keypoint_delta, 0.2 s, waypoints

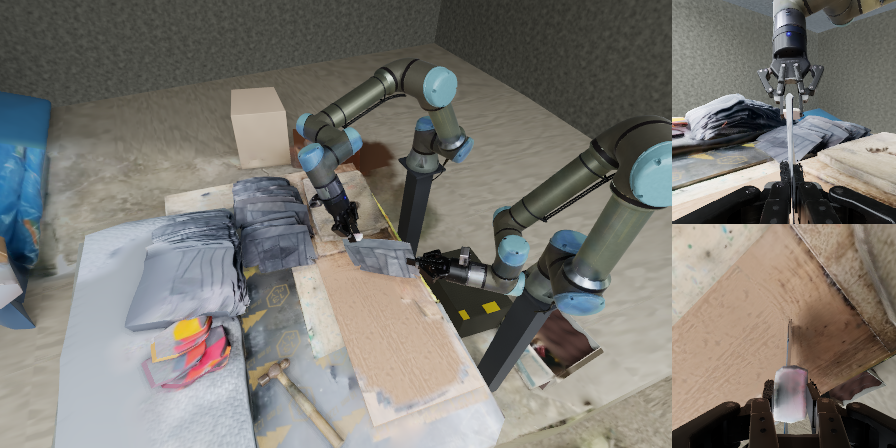R 57 881 857, 42 89 -17, 41 -2 91, 31. L 235 919 782, -94 5 33, 33 4 94, 5. Camera 1057, 0 70 72, 100 0 0

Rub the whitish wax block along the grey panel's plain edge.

R517492492509501530484502473 L500500500499500496501500504
